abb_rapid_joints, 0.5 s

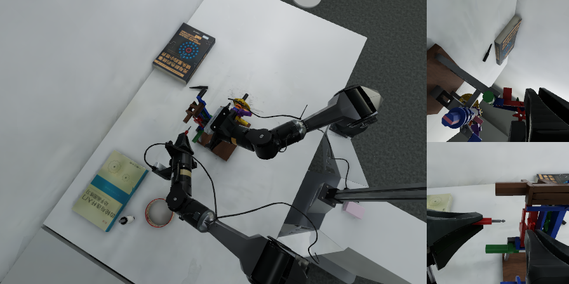R joints 52 123 -110 -59 56 82, 463 41 213, 84 -6 -54, -8 -100 0, 4. L joints 0 115 -83 -84 50 -10, 505 119 196, 51 -77 -39, 56 -5 83, 9. Camera 321 237 876, 13 -22 -97, -87 -49 0
T_ROB_R: MoveAbsJ [52.0,123.3,-109.9,-58.6,56.2,81.6], vmax, fine, tool0;
T_ROB_R: g_MoveTo 3.6;
T_ROB_L: MoveAbsJ [0.4,115.3,-83.1,-84.0,50.2,-10.1], vmax, fine, tool0;
T_ROB_L: g_MoveTo 9.0;

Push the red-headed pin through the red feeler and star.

T_ROB_R: MoveAbsJ [50.8,124.1,-109.5,-59.5,54.0,82.3], vmax, fine, tool0;
T_ROB_R: g_MoveTo 0.0;
T_ROB_L: MoveAbsJ [0.4,115.3,-83.0,-84.0,50.2,-10.1], vmax, fine, tool0;
T_ROB_L: g_MoveTo 0.0;
